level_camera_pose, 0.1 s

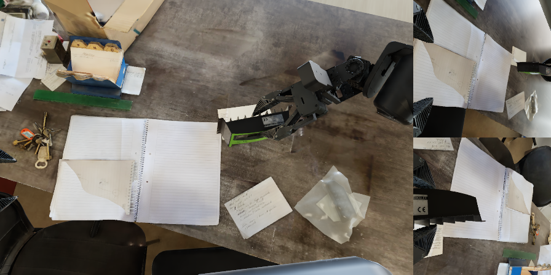R 129 676 287, -73 67 -15, -20 0 98, 51. L -410 633 138, 74 65 20, 26 0 -97, 80. Camera 800, 0 94 35, 100 0 0
R532669322427567485480500598051 L397658285574565520526500403080

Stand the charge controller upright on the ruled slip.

R537670327427567488483500599010 L397658285574565520526500403081
